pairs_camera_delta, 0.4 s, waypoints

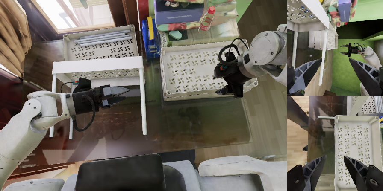R 261 -40 689, -22 28 94, -9 -96 26, 47. L -66 1 662, 94 -19 26, 20 -32 -93, 79. Camera 892, -4 -26 -96

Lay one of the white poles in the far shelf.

R: position x=+0 y=+0 z=+0 grip=+1 | L: position x=+29 y=+30 z=+41 rotation rx=+0.3 ry=-12.9 rz=+15.1 grip=+1
